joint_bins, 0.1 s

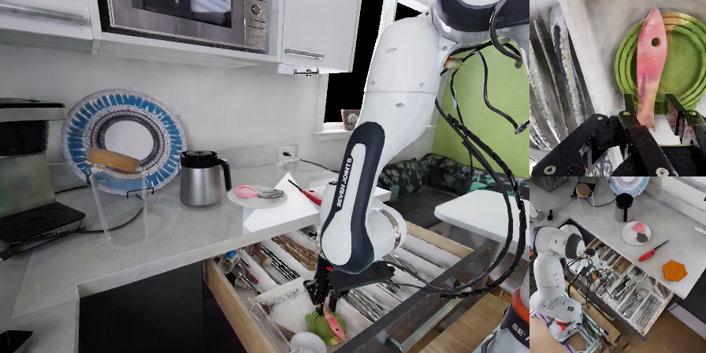R joints 26 23 1 -157 21 182 16, 337 137 -137, 0 0 -100, 18 98 0, 34. Camera -33 553 378, 82 -48 -30, -49 -87 4

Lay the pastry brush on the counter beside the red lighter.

128 128 128 128 128 128 128 100
